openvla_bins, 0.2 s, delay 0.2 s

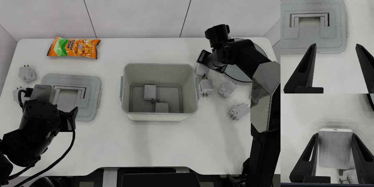R 273 -122 734, 4 -4 100, 90 43 -1, 47. L -221 44 522, 5 -38 92, 100 7 -2, 61. Camera 673, 0 -38 -92

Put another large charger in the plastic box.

106 127 90 142 116 132 81 128 128 128 128 128 128 164
